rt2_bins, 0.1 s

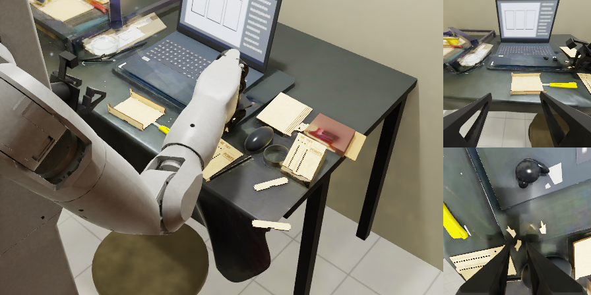R 643 -25 26, 4 12 -99, 94 -34 -1, 27. L 438 262 130, 92 3 -40, 3 -100 -1, 89. Camera -237 -768 1025, 55 48 -68, 65 -76 -1

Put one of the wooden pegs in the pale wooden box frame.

0 128 128 127 128 128 128 179 128 128 128 128 128 128 3
